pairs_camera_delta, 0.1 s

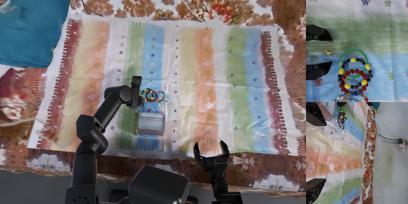R 264 175 1189, -7 -77 64, 100 -7 2, 82. L -95 18 1442, 0 16 99, 100 8 -2, 15. Camera 1357, 2 -38 -92

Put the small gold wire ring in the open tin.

L: position x=+1 y=-2 z=-1 rotation rx=+0.0 ry=+0.1 rz=-0.1 grip=-15
